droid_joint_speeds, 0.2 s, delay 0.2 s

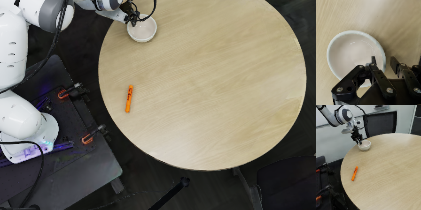R joints 27 40 0 -112 -24 150 18, 546 259 54, 9 -18 -98, -48 86 -20, 38. Camera 249 -463 1316, 15 25 -96, 85 -52 0

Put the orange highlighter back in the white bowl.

[-0.20, -0.43, 0.15, -0.30, 0.13, -0.23, -0.43, 0.57]
